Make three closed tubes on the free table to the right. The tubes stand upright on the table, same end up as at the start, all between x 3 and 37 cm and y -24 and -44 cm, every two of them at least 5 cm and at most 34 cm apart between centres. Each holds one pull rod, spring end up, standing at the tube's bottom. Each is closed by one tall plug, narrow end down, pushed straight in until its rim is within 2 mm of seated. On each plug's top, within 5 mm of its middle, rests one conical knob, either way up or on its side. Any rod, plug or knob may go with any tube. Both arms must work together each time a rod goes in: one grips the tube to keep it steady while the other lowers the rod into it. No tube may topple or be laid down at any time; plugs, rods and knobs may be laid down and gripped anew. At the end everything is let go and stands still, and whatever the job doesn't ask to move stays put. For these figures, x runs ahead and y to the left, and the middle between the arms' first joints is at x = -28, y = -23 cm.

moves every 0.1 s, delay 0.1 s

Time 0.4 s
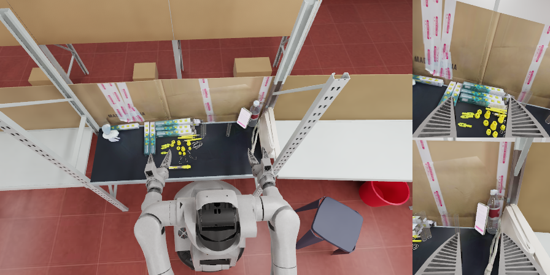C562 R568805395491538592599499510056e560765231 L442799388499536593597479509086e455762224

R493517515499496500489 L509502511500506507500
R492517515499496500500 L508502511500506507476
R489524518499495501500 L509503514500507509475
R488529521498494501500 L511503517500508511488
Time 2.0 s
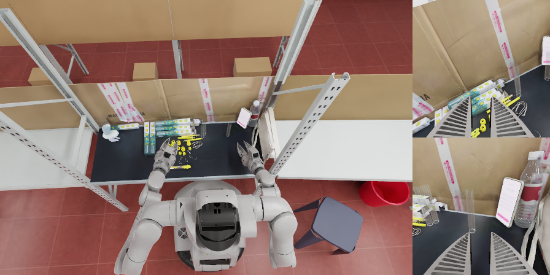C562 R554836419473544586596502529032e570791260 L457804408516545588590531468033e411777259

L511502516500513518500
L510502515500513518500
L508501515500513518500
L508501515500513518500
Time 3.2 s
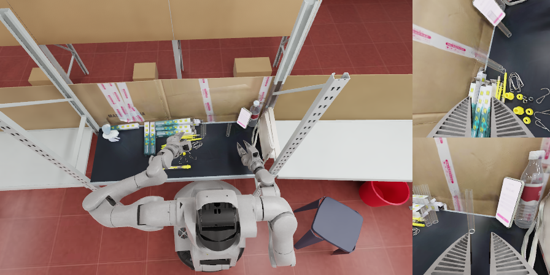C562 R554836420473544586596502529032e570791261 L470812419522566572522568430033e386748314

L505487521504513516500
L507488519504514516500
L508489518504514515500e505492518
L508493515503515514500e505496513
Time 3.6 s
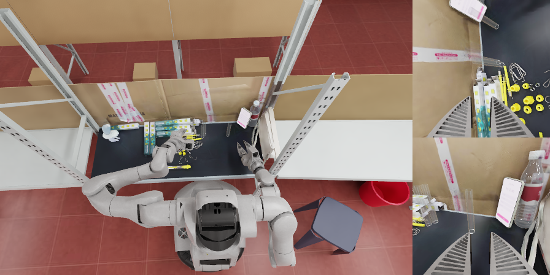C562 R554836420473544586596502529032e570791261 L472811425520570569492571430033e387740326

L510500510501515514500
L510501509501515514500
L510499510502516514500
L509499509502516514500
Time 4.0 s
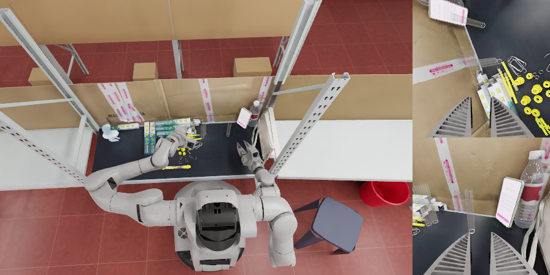C562 R554836420473544586596502529032e570791261 L476811428520573565464568436033e388739331

L509500508502516513500
L509499508502517512500
L508500508501517513500
L507500508502517513500
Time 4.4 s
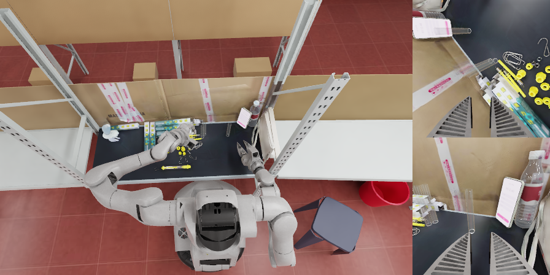C562 R554836420473544586596502529032e570791261 L479812431521576561439559448033e389735334

L509499507502518512500
L508501506502518511500
L507500506502518511500
L508500506502518511500
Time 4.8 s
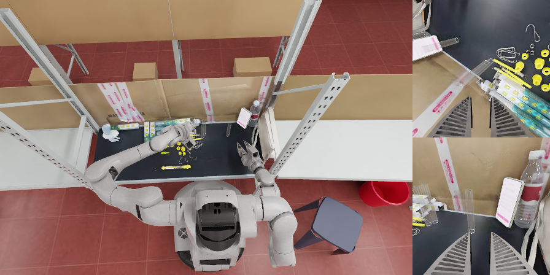C562 R554836420473544586596502529032e570791261 L482813433523579557419548466033e391732338

L508499507502518510500
L509499506502519509500
L508499506502519510500
L508500505502519510500
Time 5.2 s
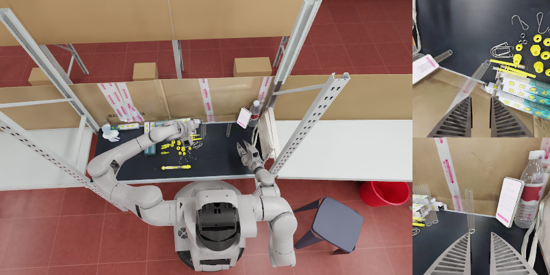C562 R554836420473544586596502529032e570791261 L485814435526582551407536489033e393729343

L509499505502519509500
L508500505501519509500
L508500505501519509500
L508499505502519509500
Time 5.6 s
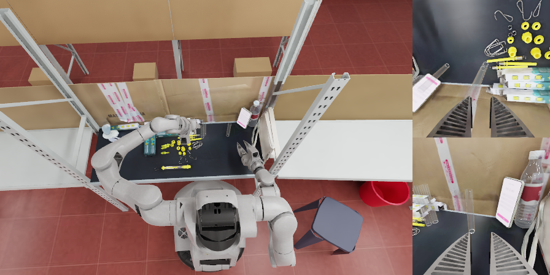C562 R554836420473544586596502529032e570791261 L488815436527585545404524514033e398726349

L508499504502519510500
L508500503501519510500
L509500504501519509500
L509500504501519509500
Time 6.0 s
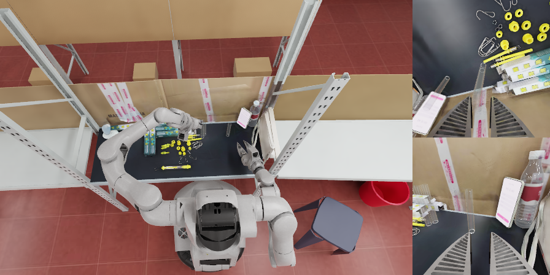C562 R554836420473544586596502529032e570791261 L490816438527588539409511539033e404722356

L509504504501516508500
L509507504501512506500
L507509503500509504500
L505507502500506503500
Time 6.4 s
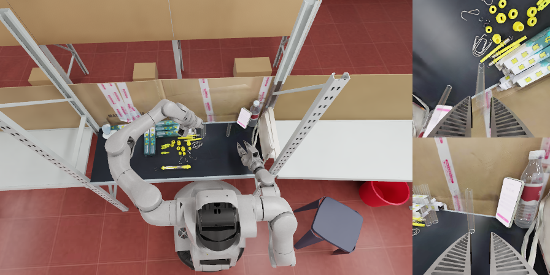C562 R554836420473544586596501529032e570791261 L493818440526590535418502557033e411720361

L503506501
L503505501e505493503
L502506501e504492503
L503500506
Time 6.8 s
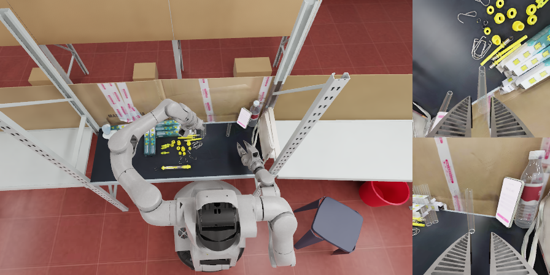C562 R554836420473544586596501529032e570791261 L494821439525591533420500560033e414719363

L503502505
L502504504
L501503502
L501502500
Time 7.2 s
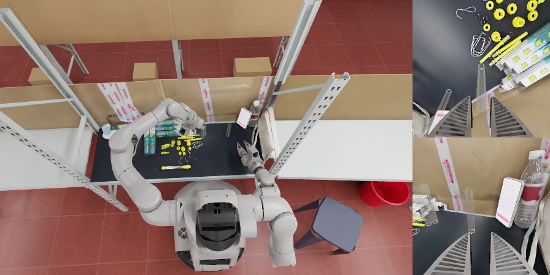C562 R554836420473544586596501529032e570791261 L495822441525591534420500560033e415718364

hold
hold
L501507502
L502513504
L504516504
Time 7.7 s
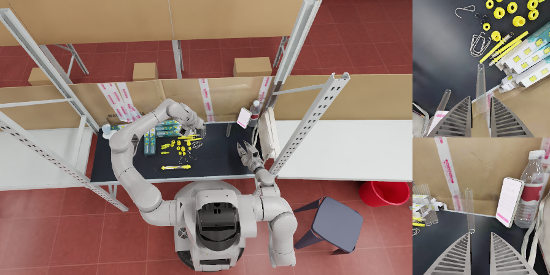C562 R554836420473544586596501529032e570791261 L495823442525591534420500560033e415719364

L505515504
L505513504
L504511503
L503506501499500500482
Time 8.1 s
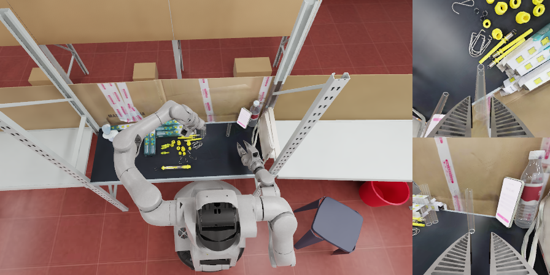C562 R554836420473544586596501529032e570791261 L496829444525591534420500560033e417721366

L501503500499500500482e503497502
L500501500500500500491
L500500500500500500494
L499500500500500500494
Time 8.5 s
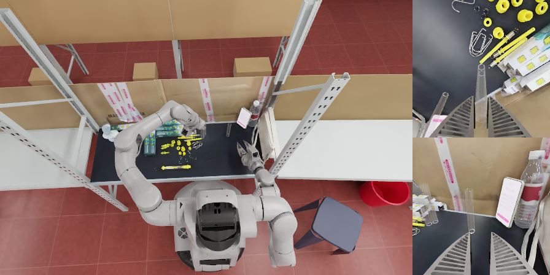C562 R554836420473544586596501529032e570791261 L497830444525591533420500560022e418721366

L499500500500500500494
L498494496500500500504
L495487493
L504484484500502500500
L511486479500504500500
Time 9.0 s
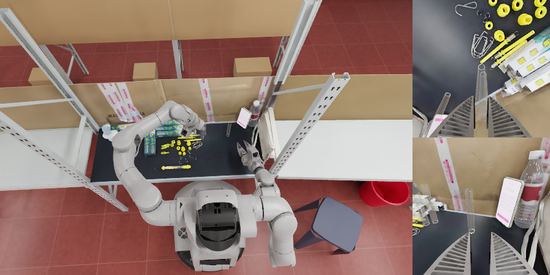C562 R554836420473544586596501529032e570791261 L497827441525591533420501560022e417720365

L511492483500504500500
L512496491501504501500
L515498494501505501500
L517499493500505500500
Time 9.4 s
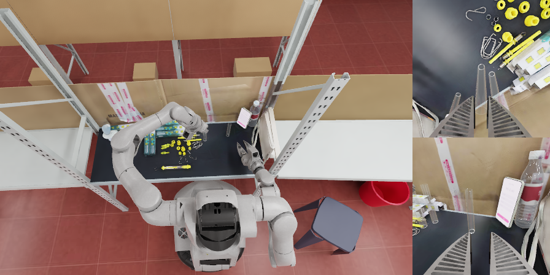C562 R554836420473544586596501529032e570791261 L502825436527591532423500564022e416719365

L514499494500504500500
L510500497500503500500e507493503
L508500498500503500500e506492503
L508495502
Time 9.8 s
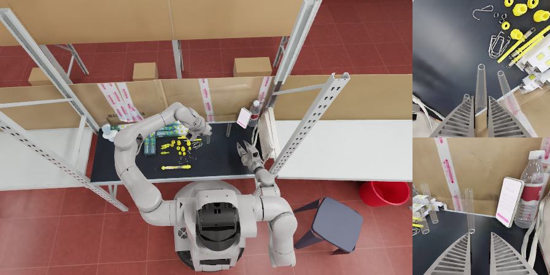C562 R554836420473544586596501529032e570791261 L507826433528591529427501568022e419718367

L508496501501502500500
L507498500
L506499499501502500500
L505500499
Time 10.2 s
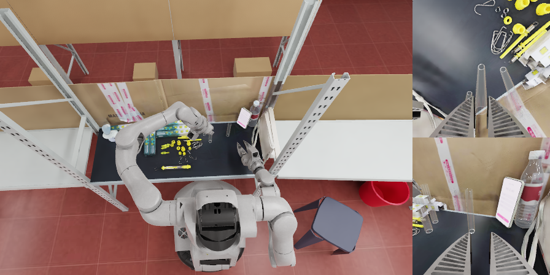C562 R554836420473544586596501529032e570791261 L509824433529591529428500570022e421717367

L504500499
L503500499
L501500500
hold
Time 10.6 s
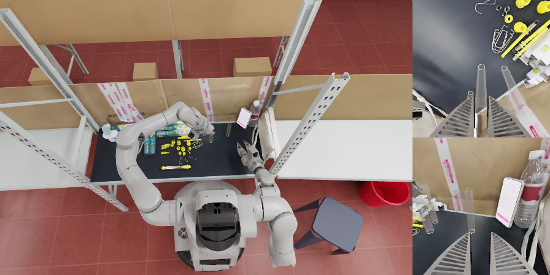C562 R554836420473544586596501529032e570791261 L510824433529591529429500571022e422717368

L515500497500505500500
L530501494500509500500
L537501491500511500500
L538500492500511500500
L538500493500511500500
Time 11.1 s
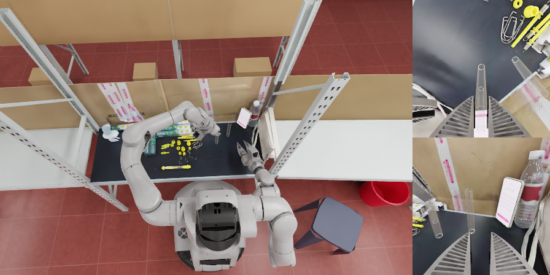C562 R554836420473544586596501529032e570791261 L521825431533591526438500578022e429717370

L537500493500511500500
L537500493500511500500
L538499494500510500500
L538499494500510500500
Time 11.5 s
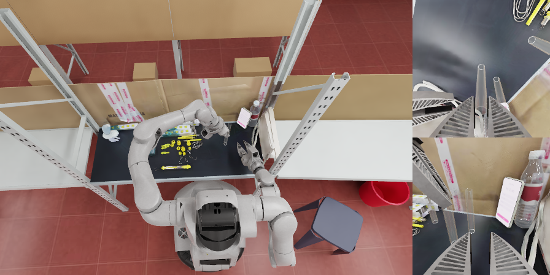C562 R554836420473544586596501529032e570791261 L535826429536591520450501586022e441716373

L540498496501509500500e539490500
L541498498501507500500e541491498
L529496501501505499500
L516503500
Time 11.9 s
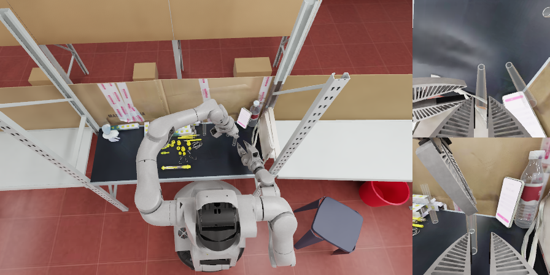C562 R554836420473544586596501529032e570791261 L549827428538591516459500591022e454713374

L508509502
L506510501
L503508500
L501504500500500500514
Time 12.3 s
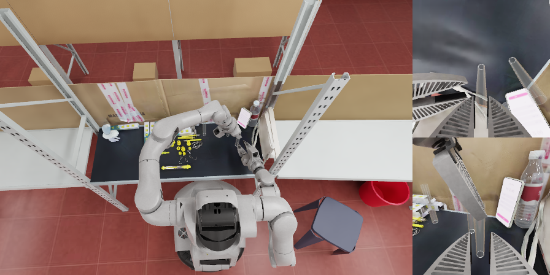C562 R554836420473544586596501529032e570791261 L552829428538591516461500592022e458714374

L501501500500500500511
L500501499500500500508
hold
hold
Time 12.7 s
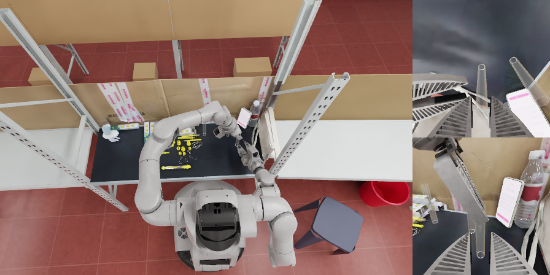C562 R554836420473544586596501529032e570791261 L553830428538591516461500592031e458715374

hold
L496491499
L493483498
L485478499499495500500
L480479500498491500500
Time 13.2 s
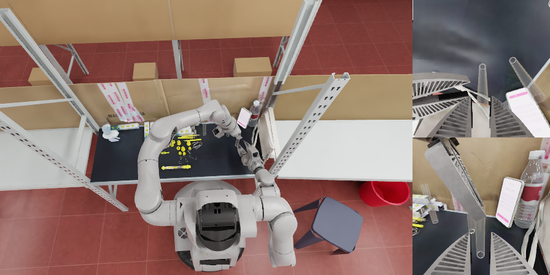C562 R554836420473544586596501529032e570791261 L551826427539591516460501591032e455714374

L476491502497486500500
L476502503496482499500
L475509501496481499500
L476510501496481499500e479511499
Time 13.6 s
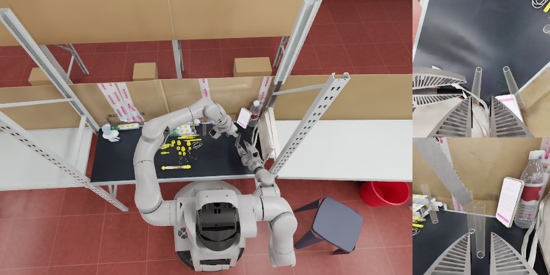C562 R554836420473544586596501529032e570791261 L543822428536591521441505581032e446715374

L479509503496480499500e481509498
L479505506496480498500
L479505504496480498500
L478507504496480498500
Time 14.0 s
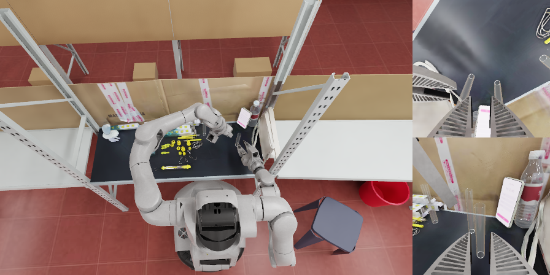C562 R554836420473544586596501529032e570791261 L535825428532592525422511561032e439720373

L479507504496480498500
L479507503496480498500
L480506503496480498500
L480506503495480498500
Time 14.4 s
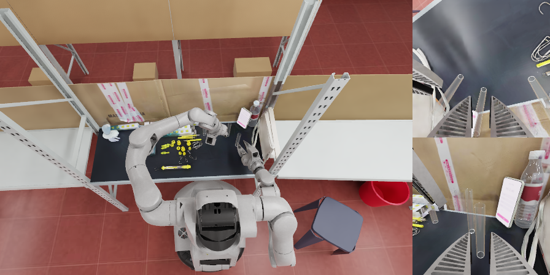C562 R554836420473544586596501529032e570791261 L526827429527592528408515537032e432725371

L479507503495480498496
L479507502496480499500
L479507502496480499493
L480506502495480498500e491498497
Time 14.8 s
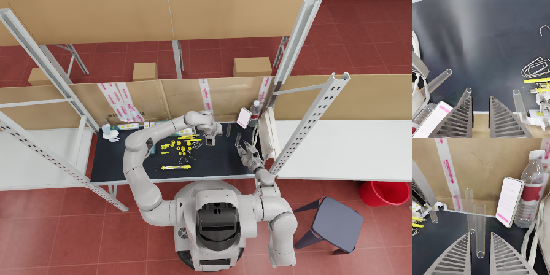C562 R554836420473544586596501529032e570791261 L518830430521593529402519509027e427729369

L479507502495480498494e492494498
L479502507497480498500
L479502505497480498495
L479506502496480498500
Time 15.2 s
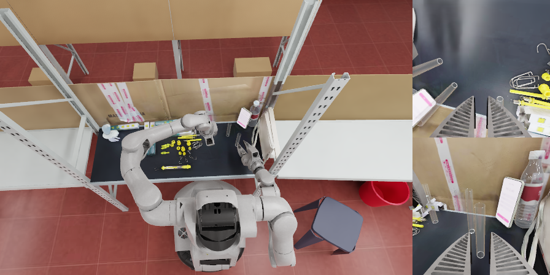C562 R554836420473544586596501529032e570791261 L510832431515595528404521481020e424729368

L479507501495480499495e497493500
L480507501495480499500e500488502
L481499509498480498500
L481500508498480498500
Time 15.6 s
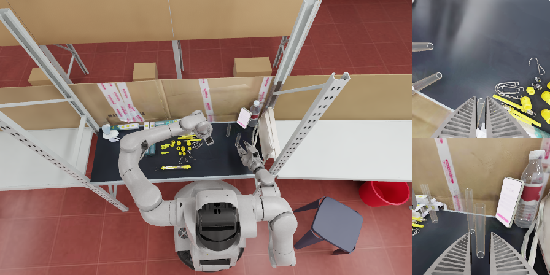C562 R554836420473544586596501529032e570791261 L501835430510596526414521454015e422728367

L479505503496480498500
L480507501495480498500e501491502
L479507501495480499500e503487503
L479499510498479499500
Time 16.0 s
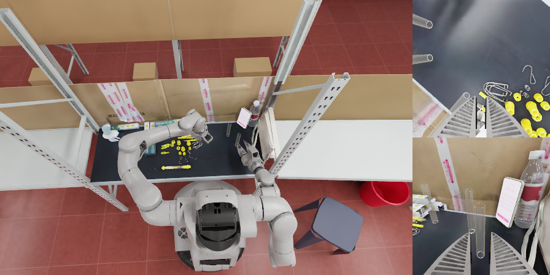C562 R554836420473544586596501529032e570791261 L493838430505598521430519431015e421728367

L481501508498480498500
L480506504496480498500
L478507502495480499500e504491502
L479507502495480499500e505488503
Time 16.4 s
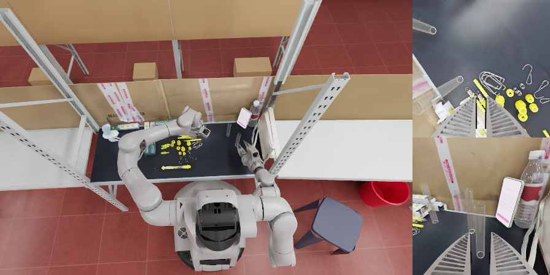C562 R554836420473544586596501529032e570791261 L485840431502598517452516414015e421727367

L480500509498480499500
L480501508498480498500
L480505504497480498500
L479507503496479499500e505495502
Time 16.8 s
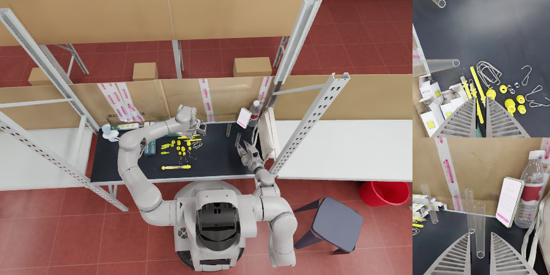C562 R554836420473544586596501529032e570791261 L477841433500599513478512403015e423725368

L479507503496479499500e507493503
L479502509497480499500
L484506507498485499500
L489512503498489499500
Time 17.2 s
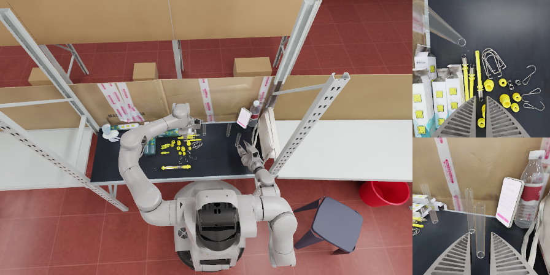C562 R554836420473544586596501529032e570791261 L469844433499600507506507400015e424725369

L493512500498492499500
L494510501499494500500e506499502
L497507501499496500500e505495502
L498502504
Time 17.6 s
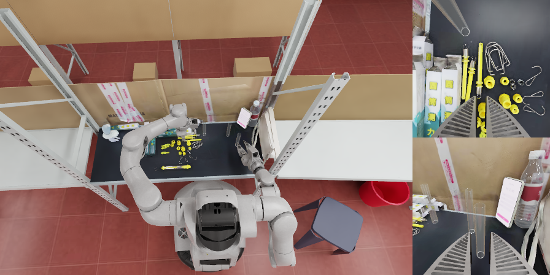C562 R554836420473544586596501529032e570791261 L466849433500600504517504401015e426726369

L500502504
L501505501
L501507500
L501507500
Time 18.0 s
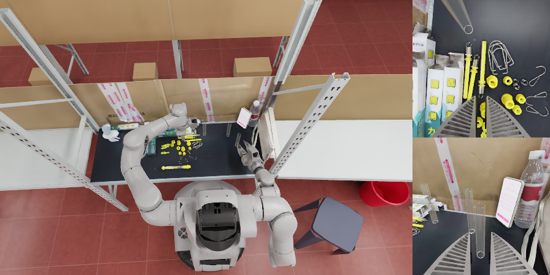C562 R554836420473544586596501529032e570791261 L466850434499600504517504402015e427726369

L501505501
L502503501
L502501501
hold
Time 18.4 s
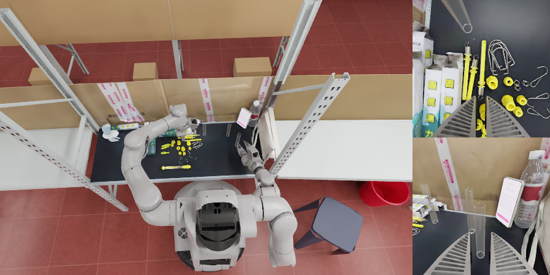C562 R554836420473544586596501529032e570791261 L466851434500600504517504402015e427728369

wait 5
R498502506 L500508500500502500500
R497504511 L499515500501503500500
R495507516 L499517500500503500500
R496508518 L498515500
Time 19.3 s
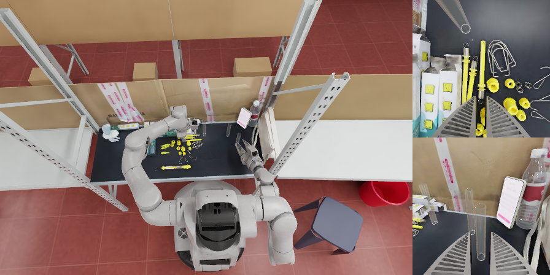C562 R553838422473544586596502529032e569793263 L466855434500600505515505401015e428729369

R497506516 L499511501
R498504513 L499510500
R498504510 L499507501
R498504509 L499506501
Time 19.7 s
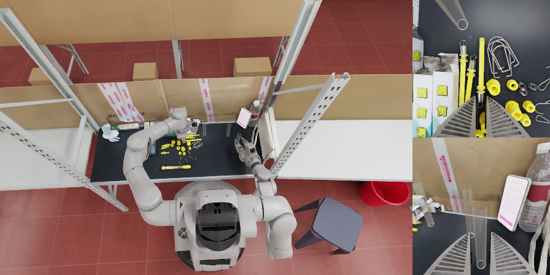C562 R551840428473544586596502529032e569795269 L466859434500600504514504401015e429731370

R499502505 L499503501
R500500502
R500500500500500499483 L499500501501501500491
R500500500500500499483 L499500501501501500491
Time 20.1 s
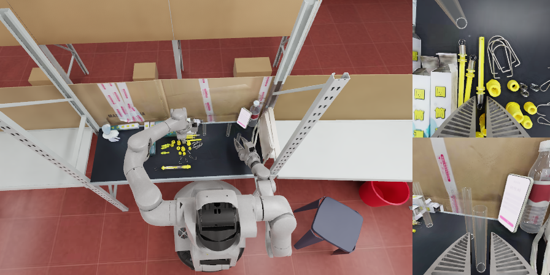C562 R551841429473544586596502529028e569795270 L466860434500600504514504401012e429732370

R500500500500500500492
hold
hold
R500500500500500500495
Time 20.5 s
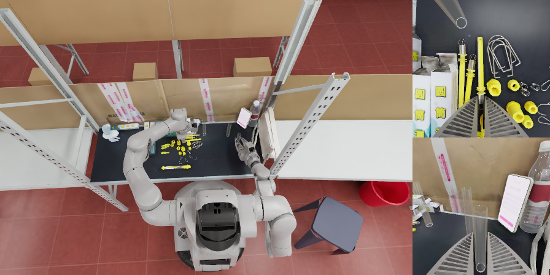C562 R551841429473544586596501529020e569795270 L466860434500600505513505401008e429732369

R500500500500500500505 L500491500
L500482500
L504473503502506500500
L509469507503511500500
L515469510505516500500e496476501
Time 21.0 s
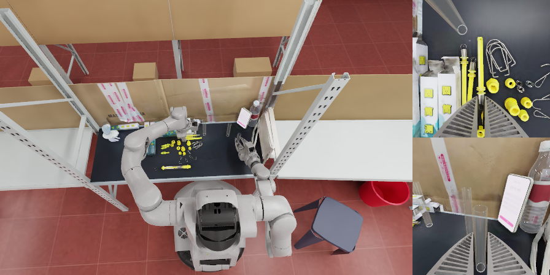C562 R551841429473544586596501529020e568795270 L467854435501600506508506400008e426728369

L517470513506519500500
L520468515506520499500
L519469515506519499500
L518471512506519500500
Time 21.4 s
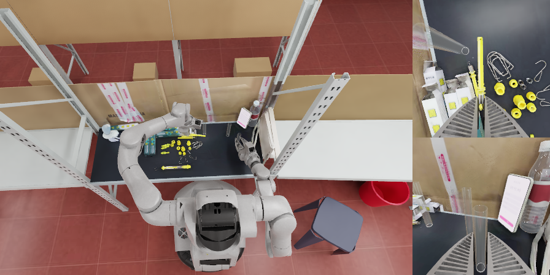C562 R551841429473544586596501529020e568795270 L474843440503599514482514403008e425720369

L518472510506520500500
L519474508507520500500
L519476506507519500500
L520478504508519500500
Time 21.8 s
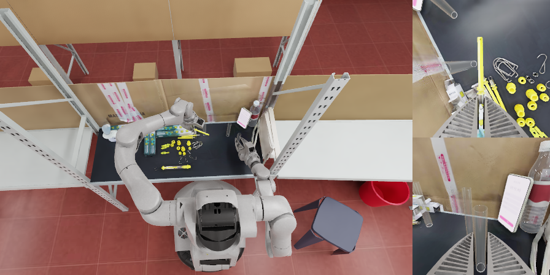C562 R551841429473544586596501529020e568795270 L481833444508597521456522413008e422714368

L521479503509519500500
L521481500509518500500
L521481500509518500500
L521483498510518500500
